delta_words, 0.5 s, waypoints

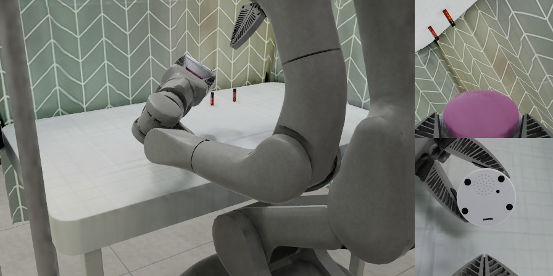R 74 193 1175, -48 87 -12, -54 -18 82, 0. L -24 251 1120, 21 -8 97, -83 -54 14, 81. Camera 427, 0 36 93, 100 -1 0

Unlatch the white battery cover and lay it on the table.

R right 0 tipaway 0 L right 4 up 7 near 3 tipaway 1 cw 2 tipright 5 close 40
